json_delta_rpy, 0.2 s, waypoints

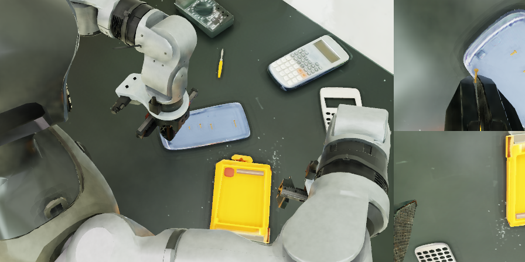R 261 -222 110, -1 -1 -100, -50 86 0, 81. L 212 47 44, -5 -1 -100, 96 26 -5, 2. Camera 9 -247 695, 33 35 -88, 73 -68 0

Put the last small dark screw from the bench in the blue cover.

{"right": {"position": {"x": 0.1, "y": -0.2, "z": 0.0}, "rotation": {"roll": -0.1, "pitch": 0.0, "yaw": -0.1}, "grip": 1.00}, "left": {"position": {"x": 35.8, "y": -6.2, "z": 2.4}, "rotation": {"roll": 1.1, "pitch": -3.0, "yaw": -10.8}, "grip": 0.00}}
